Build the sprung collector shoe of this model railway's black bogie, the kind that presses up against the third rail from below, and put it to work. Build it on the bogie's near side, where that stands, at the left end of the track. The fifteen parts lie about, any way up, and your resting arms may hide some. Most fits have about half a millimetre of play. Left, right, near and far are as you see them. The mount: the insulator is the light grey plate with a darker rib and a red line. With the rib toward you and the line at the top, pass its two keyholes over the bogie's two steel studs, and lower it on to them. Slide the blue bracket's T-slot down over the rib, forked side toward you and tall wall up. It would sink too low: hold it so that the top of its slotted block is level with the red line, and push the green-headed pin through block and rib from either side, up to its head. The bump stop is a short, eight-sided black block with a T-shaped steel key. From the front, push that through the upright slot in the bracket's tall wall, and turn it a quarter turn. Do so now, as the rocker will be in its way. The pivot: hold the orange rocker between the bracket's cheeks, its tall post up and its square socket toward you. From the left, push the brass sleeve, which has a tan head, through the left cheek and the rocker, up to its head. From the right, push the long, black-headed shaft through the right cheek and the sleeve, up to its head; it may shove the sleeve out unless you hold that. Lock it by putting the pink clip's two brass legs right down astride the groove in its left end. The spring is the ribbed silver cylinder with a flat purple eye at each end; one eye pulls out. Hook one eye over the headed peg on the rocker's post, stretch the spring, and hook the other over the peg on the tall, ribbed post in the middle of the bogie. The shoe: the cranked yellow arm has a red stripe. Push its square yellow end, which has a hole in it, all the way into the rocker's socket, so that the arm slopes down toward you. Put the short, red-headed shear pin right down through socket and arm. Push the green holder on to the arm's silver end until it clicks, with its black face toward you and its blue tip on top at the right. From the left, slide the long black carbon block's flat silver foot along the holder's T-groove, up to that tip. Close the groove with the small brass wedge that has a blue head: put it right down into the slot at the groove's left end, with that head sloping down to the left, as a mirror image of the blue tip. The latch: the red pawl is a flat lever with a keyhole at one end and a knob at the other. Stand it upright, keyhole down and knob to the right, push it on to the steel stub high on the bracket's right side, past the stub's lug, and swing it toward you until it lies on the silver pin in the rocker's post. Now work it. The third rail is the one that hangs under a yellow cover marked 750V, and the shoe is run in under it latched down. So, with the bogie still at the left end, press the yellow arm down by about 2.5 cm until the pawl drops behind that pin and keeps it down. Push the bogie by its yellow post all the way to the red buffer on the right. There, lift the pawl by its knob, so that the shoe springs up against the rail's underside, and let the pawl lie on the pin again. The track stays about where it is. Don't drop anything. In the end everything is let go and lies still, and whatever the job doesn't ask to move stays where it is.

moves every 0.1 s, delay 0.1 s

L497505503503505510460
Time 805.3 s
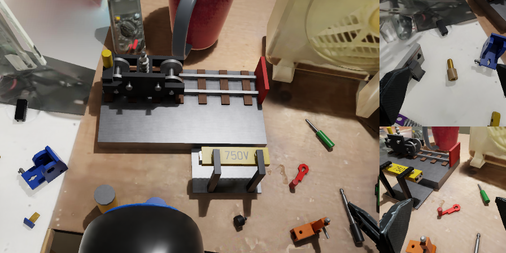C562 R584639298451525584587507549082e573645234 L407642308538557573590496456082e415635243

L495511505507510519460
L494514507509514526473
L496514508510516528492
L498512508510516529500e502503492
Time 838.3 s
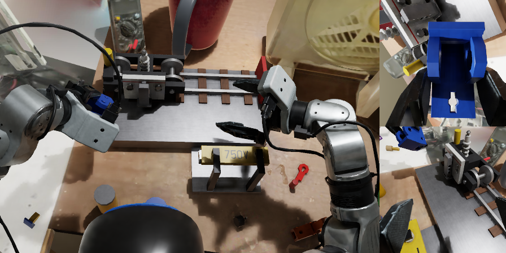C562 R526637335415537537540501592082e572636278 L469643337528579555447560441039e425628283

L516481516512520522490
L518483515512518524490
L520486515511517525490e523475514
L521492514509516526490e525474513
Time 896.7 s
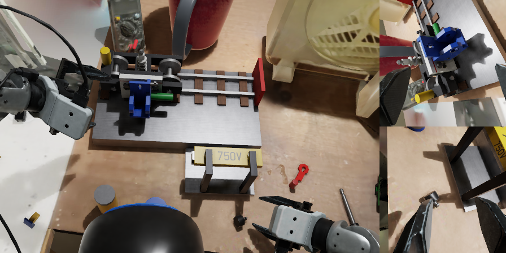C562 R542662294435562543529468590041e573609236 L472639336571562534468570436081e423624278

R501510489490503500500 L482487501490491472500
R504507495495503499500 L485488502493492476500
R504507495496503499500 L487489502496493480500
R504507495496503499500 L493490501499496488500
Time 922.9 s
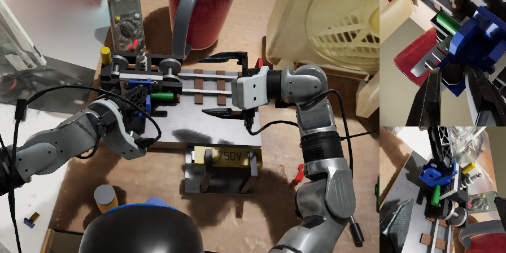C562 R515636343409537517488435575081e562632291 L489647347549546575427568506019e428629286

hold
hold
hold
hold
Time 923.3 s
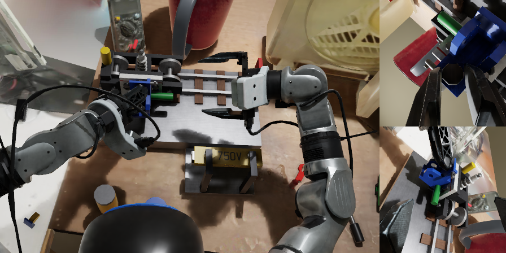C562 R515636343409537517488435575081e562632291 L489647347549546574428569505019e427630285

hold
hold
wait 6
L501499500500500500514
L501499500500500500508
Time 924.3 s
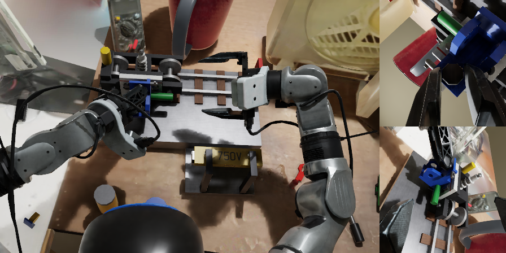C562 R515636343409537517488435575081e562632291 L489647347549546574428569505020e427630285

L501499500500500500506
hold
hold
hold
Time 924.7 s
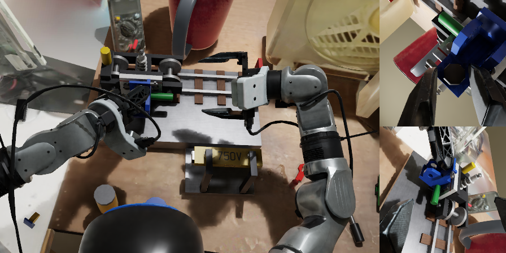C562 R515636343409537517488435575081e562632291 L489647347549546574428569505028e427630285

hold
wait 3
R515502492495504508460 L496497494
R530505485490508517460 L493494489
R543502474487510525471 L488489480500500499516
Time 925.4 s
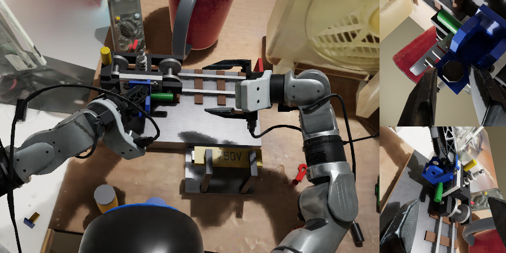C562 R519638341408535519493438578058e565633288 L488646346548546575427569505028e427629284

R546494469488511527490 L486486475499500499516
R549493463490511525500 L483493482495493491510
R548493461492511522500 L483500491491486484500
R547496462494512518500 L479507497488480480500
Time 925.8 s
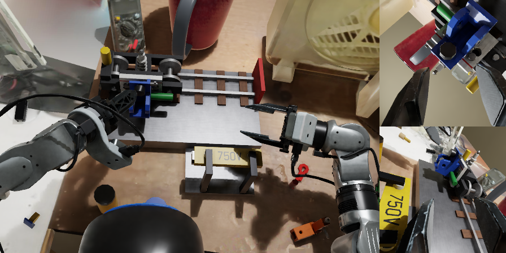C562 R537643329406514530521457588039e575637271 L482643340547546576431573499043e422627278

R546499464496513514500 L476507499488478480500
R542501467497515509500 L474510498488478480500
R540501469497516505500 L475512497488478480500
R536500470497516501500 L476512496488478479500
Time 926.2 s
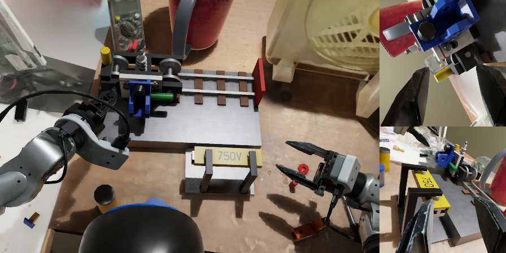C562 R553647315411505546543472586039e579633254 L474646339537547580455584471043e420630274

R533500472497517499500 L478512496488479478500
R530500472495518497500 L478512496489479477500e497514492
R528499473493519496500 L480512496490480477500e497516493
R525499475490522495500 L481509496491481476500
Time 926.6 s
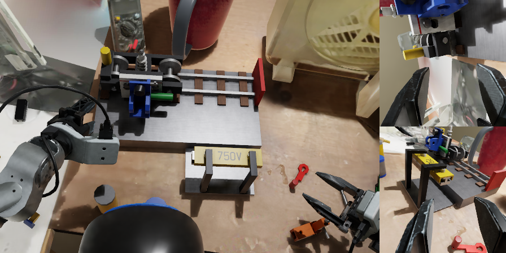C562 R565650303423512563560480577039e578625243 L466652338530552580489585449043e419633271

R522499476488524495500 L480506496492482476500
R517503477486524496500 L479507495490483476500
R512506480484523497500e482470476 L478506495490484475500
R509512480482524499500 L474507494489485475500
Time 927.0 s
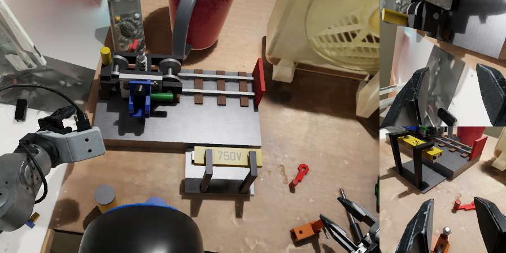C562 R572652294444527579579489560039e574613234 L459657336527554579525576440043e417638267

R509517478481524499500 L470508492488485475500
R506517479483520499500 L468505489487486476500
R506515480485517498500 L466504486487487476500
R505510486490511498500 L460505481486486478500
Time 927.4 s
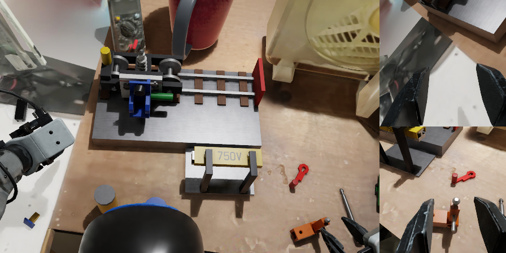C562 R574656288466544583592499538039e568604229 L448662332529561574557551435043e416642259

R504506491494506499500 L456504477485485479500
R504503494497503499500 L452502473485483482500
R505503493497502498500 L450502469484481484500
R505502493497502498500 L450502468483478488500
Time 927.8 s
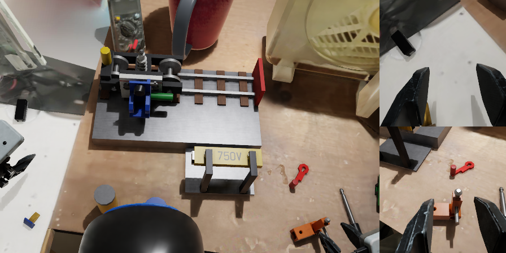C562 R574658287470547583594501533039e567602229 L432666323531568567579521442043e415643250

R505502492497502498500 L452501468483477491500
R505503492497502498500 L462500473485481494500
R505503492497502499500 L470500477488484496500
R505503492497502499500 L483500487493491499500
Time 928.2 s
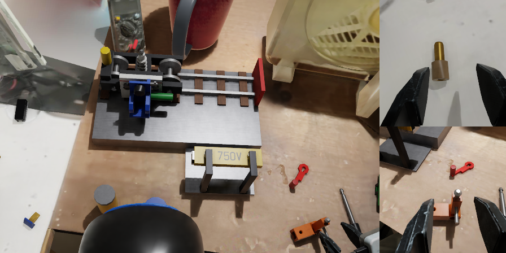C562 R574658287470547583594501533039e567602229 L417666312524576560592501462043e415640245

R505503492497503499500 L491501493496496501500
R506503493497503498500 L496501497498499502500
R505503493497503499500 L497501498
R505503492497502499500 L498502498
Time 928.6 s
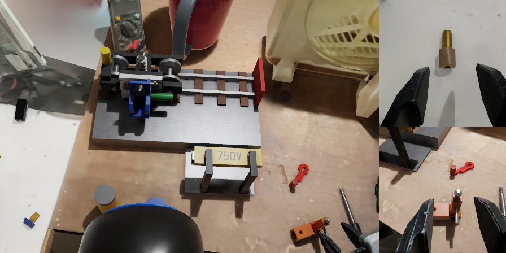C562 R574658287470547583594501533039e567602229 L414666310522578559594498467043e415639244

R505503492497502499500 L498502498
R505503492497503498500 L498502498
R506503492497503498500 L498502498
R505503492497502499500 L498502498
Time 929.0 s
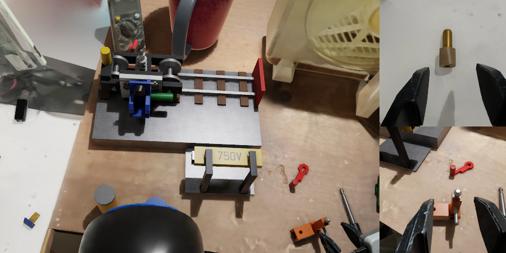C562 R574658287470547583594500533039e567602229 L414666310522578558595497468043e415639244

R505503492497502499500 L498502498
R505503492497503499500 L498502498
R505503492497503499500
R505503492497503499500
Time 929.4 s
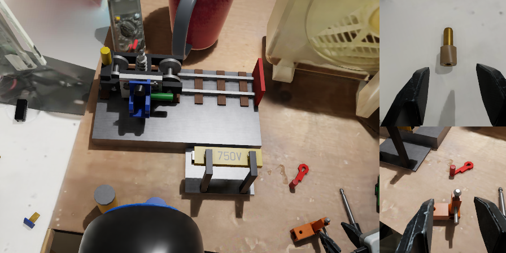C562 R574658287470547583594500533039e567602229 L414666310521579558595498468043e415639244

R505503492497502499500
R505503492497502499500
R506503492497503498500
R506503493497503498500
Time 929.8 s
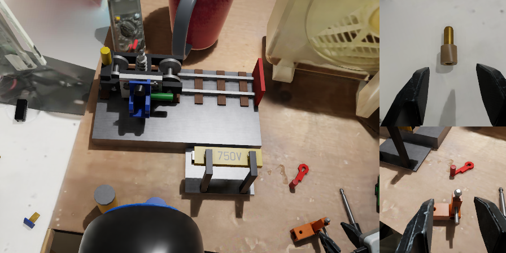C562 R574658287470547583594500533039e567602229 L414667310521579557595499468043e415638244

R506508494496503498500
R505513495495503498500
R505517495495503498500
R506519494494503498500
R505517498495503498500
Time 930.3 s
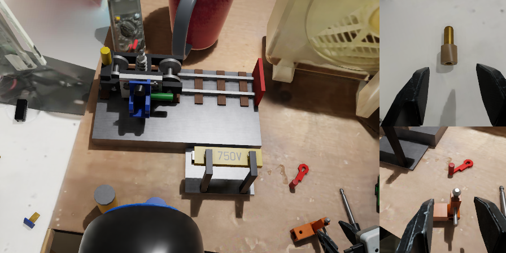C562 R574660288472548583595500532039e568604230 L414667310521579557595499468043e415638244

R503515501495503499500
R502513502496502499500
R502511501497502499500
R502509499497502499500
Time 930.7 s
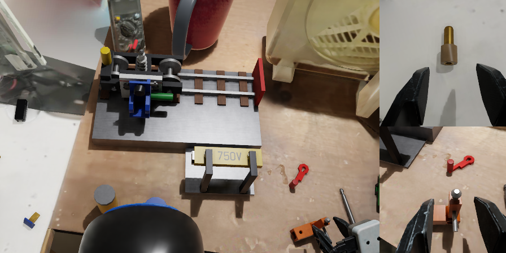C562 R574664292472549582595501532039e571605232 L414667310521579557595499468043e415638244

R503508496497503499500
R504506495497502499500
R504505494497502499500
R504505493496502499461
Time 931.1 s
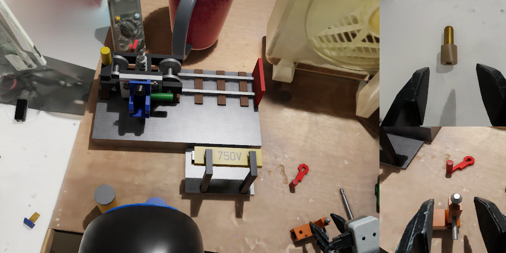C562 R573665293473549583595500531039e572606234 L414667310521579557595499468043e415638244

R504505493497502499461
R504504493497501498476
R504504493497501498489
R504504492497501499489
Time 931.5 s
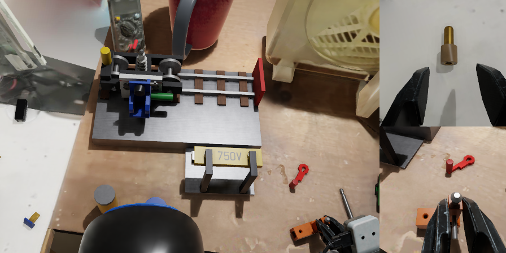C562 R574666293473550582595500531012e572607234 L414667310521579557595499468043e415638244

R504503492497502499489
R504504493497502499490
R504504493497502499490
R504504492497501499490
R504504492497501499490
R504504492497501499490
R504504493497502499490
R503504493497502499490
R503504493497501499490
R504504492497501499490
R504504492497501499490
R503504493497501499490
R503504493497502499490
R503504493497502499490
R504504492497501499490 L500506502501501500500
R505504492497501499490 L500511504503502500500
R504504492497501499490 L500516505504503499500
R503504493497502499490 L500518505504503499500
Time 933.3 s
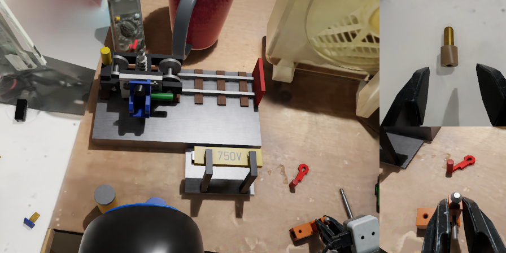C562 R573666293473550582595500531012e572606234 L414669310522578559594500466043e415640244

R504504492497502499490 L501517507
R504504492497501499490 L502515509
R505504492497502498490 L503513509
R504504492497502499490 L503513507
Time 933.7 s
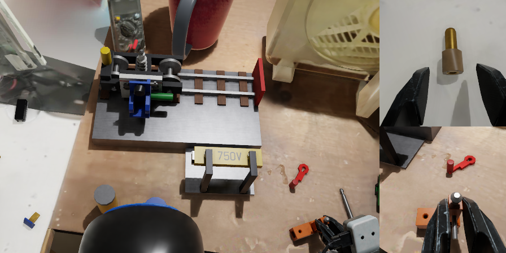C562 R573666293473550582595500531012e572606234 L414673313523576561593501464043e416643244

R504503492497502499490 L503510504
R505504492497502499490 L502508503
R504504492497501499490 L502506502
R505504492497501498490 L501504501
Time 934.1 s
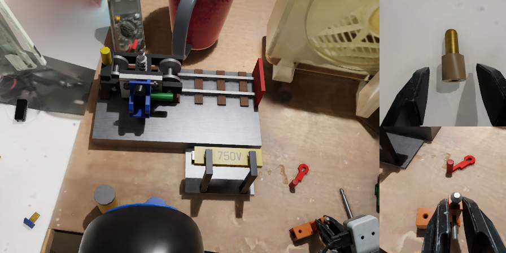C562 R573666293473550582595500531012e572606234 L415676315523576561593501464043e416645245

R504504492497502499490 L501503500499499500460
R504503493497502499490 L501502500499499500460
R504503493497502499490 L501502500499500499470
R504504492497501499490 L502501500500500499479
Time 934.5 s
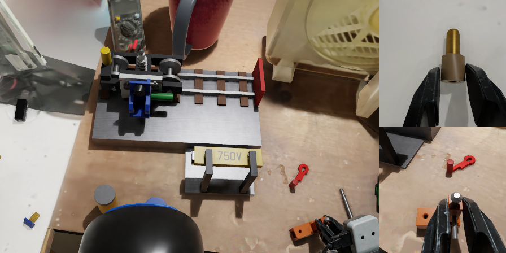C562 R573666293473550582595500531012e572606234 L415677315522576561593501464022e416645246

R504504492497501499490 L502502500500500499479
R504504492497502499490 L502502500500500499479
R504504492497502499490 L502501499
R504504492497502499490 L502501499
R505504492497502498490 L502501499
R504504492497501499490 L501502499
R504504492497502499490 L501501500
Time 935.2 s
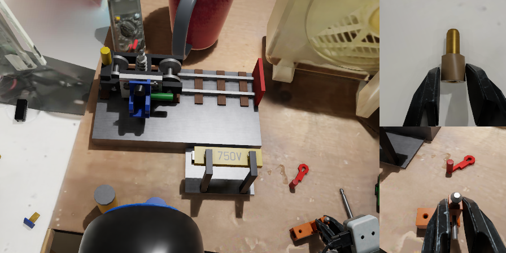C562 R573666293473550582595500531012e572606234 L415677315522576561593501464022e416645246

R504504492497502499490 L501501500
R504504492497502499490
R504504492497501499490
R504504492497501499490
R505504492497502499490
R504504492497502499490
R504504492497502499490
R504504492497501499490
R504496492497501499490 L501493499
R504488492497502499490 L501485499
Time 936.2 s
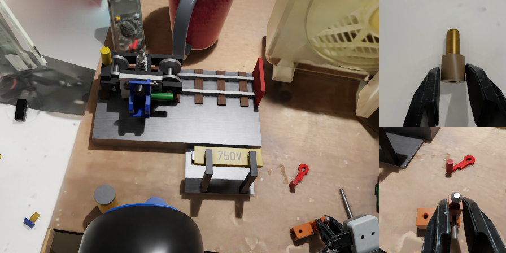C562 R573666293473550582595500531012e572606234 L415677315523576561593501464022e416645246

R501479503507497499490 L515480508502510501490
R497473515518491499490 L530477518507521503490
R495471518524487498490 L542479523509530503490
R497475514523487498490 L546483523509532502490
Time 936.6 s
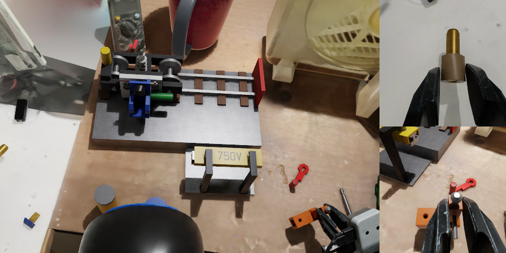C562 R571657298465538586592495539012e572607233 L421670319530574560587504452022e415642250

R496477513523487497490 L547484524510532501490
R495479513523487497490 L547486525509531501490
R494482515523488496490 L547488524509532503490
R494484518522488496490 L546490524508531504490
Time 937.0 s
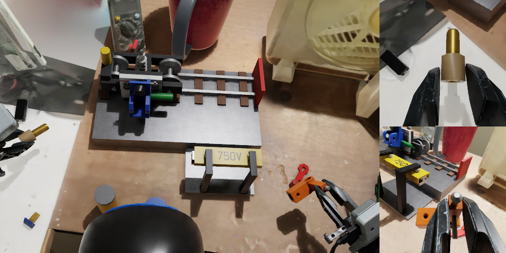C562 R567646305448509585582478552012e575617236 L439662329553566553562513423022e416640260

R491487523520488495490e509531521 L545494522508531506490
R490490526516489495490e507531524 L544494522508530507490
R483493530511489495490 L542494521510529505490
R478496532507488494490 L540492522512527503490
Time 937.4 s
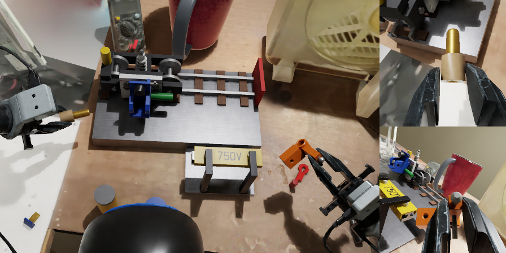C562 R561636315434486574571457556012e579628244 L457657338568563537528525407022e422641275

R467495532504486493490 L531493518512522502490
R459493532501485491490 L523492514511517502490
R450497525497484488490 L511494508507509501490
R444497520495483486490 L506495504504505500490
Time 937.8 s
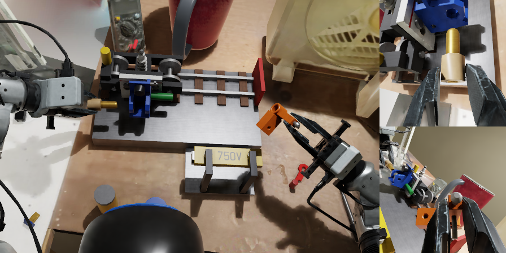C562 R548629327421484559557446562012e579633257 L467656344575561527504536407022e429641285

R439504510493482484490 L503495501503502500490e497491500
R436508504491482483490 L504494501503502500490e497490499
R435518497487482483490 L505493500502502499490
R435523493484483484490 L507494500502502498490
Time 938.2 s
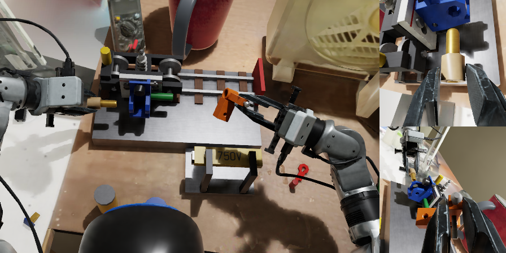C562 R526627331408501539531441575012e576632269 L467656344574562526502537407022e429640286

R437528493481487484490 L504493501
R437530495480489484490 L504492501
R440530499481493482490 L504493500
R443531502482496480490 L504493500
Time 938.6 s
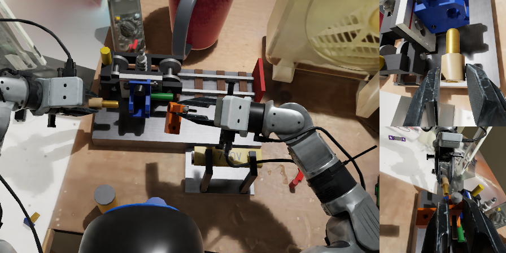C562 R502633329404523519506454589012e570631281 L467656344575561526502537407022e429639286

R457528504487499479490 L504493500e498492500
R468524504491501480490 L504493501e498491500
R486516506496503487490 L505493500502502499490
R496509505499503494490 L505494500502502499490
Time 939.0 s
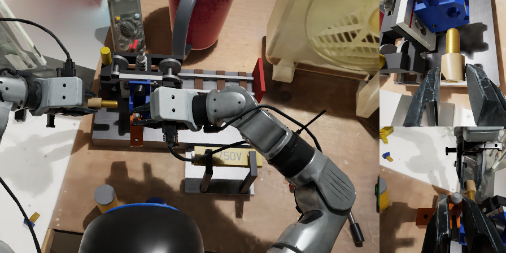C562 R485640328411545508493468594012e560629293 L467656344574561526502537407022e428638285

R502503504 L504492501
R500499503 L504491502503501499490
R501499503 L504491501503501498490
R501499503 L504492501502502498490
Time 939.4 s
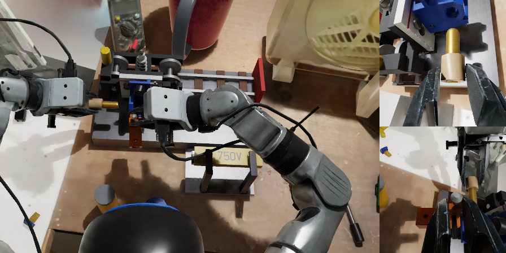C562 R485642329413548510494469595012e559628294 L467657344574562526502537407022e428638286

R500499503 L504492501502502499490
R501499503 L504492501
R501499503 L504492501503501499490
R500499503 L504492501503501499490
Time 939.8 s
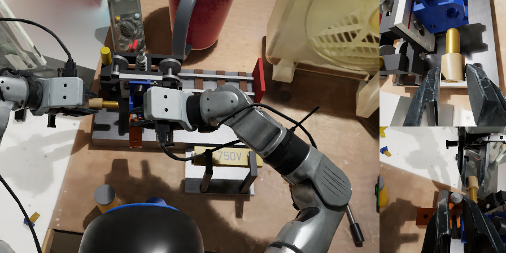C562 R485642329413548510494469595012e559628294 L467657344574562526502537407022e428638286

R501499503 L504492501
R501499503 L503493501
R500499503 L503493501
R501499504 L503493501
R501499503 L503493501
R500499502 L503493501
R500499503 L503493501
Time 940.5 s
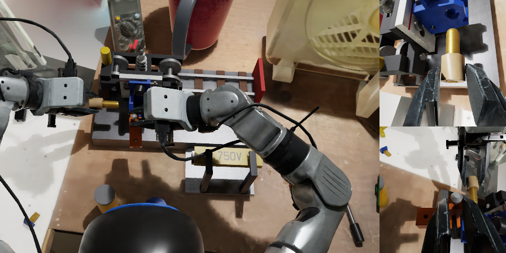C562 R485642329413548510494469595012e559628294 L468656344574561526502537407022e428638286

R501499503 L503494500
R500498503 L502496500
R500498502 L502497500
R500499503 L501498501
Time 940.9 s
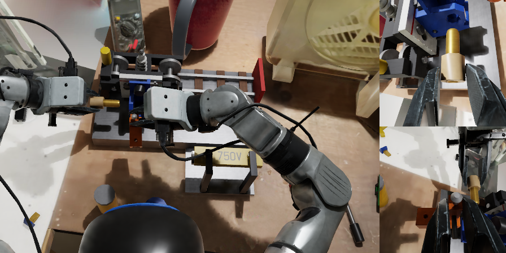C562 R485642329413548510494469595012e559628294 L468655344575561526501538408022e428637286

R500498502 L501498500
R500498503 L501498500
R500498502 L501498500
R500498503
R500498502
R500498503
R500498502
R500502504
R501506505
R501510506
R501511506
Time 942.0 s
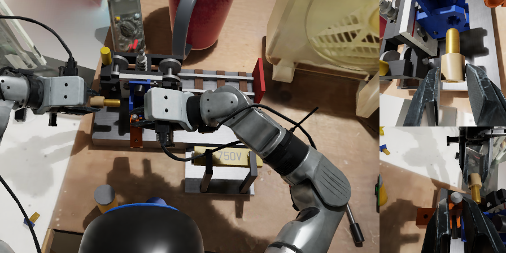C562 R485644329413548510494469595012e559629294 L468655344575560526501539408022e428637286

R500506506
R499501507
R499499507
R499498507
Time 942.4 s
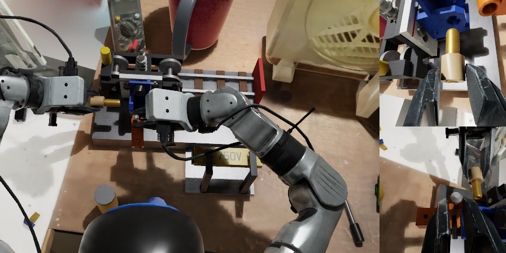C562 R486647331413548510494470595012e559630294 L468655344575560526501539408022e428637286

R499496505
R499496504
R498496502
R498496501
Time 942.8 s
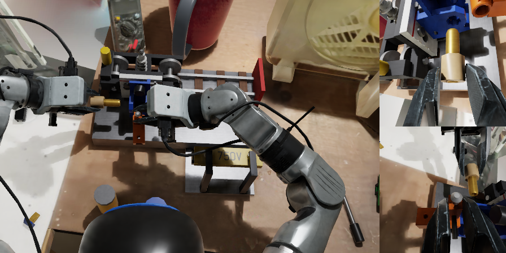C562 R486647333413548511495470595012e558631295 L468655344575560526501539408022e428637286

R498496501
R498496501
R498496501
R498496501
R498496501
R499497501
R499497501
